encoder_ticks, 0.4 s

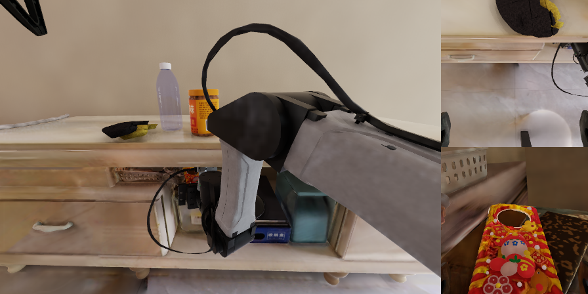R joints 34 163 81 78 12 7, 520 85 -181, 92 37 -8, 36 -93 -10, 98. L joints 13 76 98 -84 5 12, 269 266 188, 47 2 -88, 1 -100 -2, 98. Camera 54 -6 105, 95 3 -32, 3 -100 -2
2430,3905,2966,2934,2180,2125,98,2201,2910,3165,1087,2106,2180,98

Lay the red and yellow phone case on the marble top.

2430,3901,2974,2882,2176,2162,98,2201,2910,3165,1087,2106,2180,98
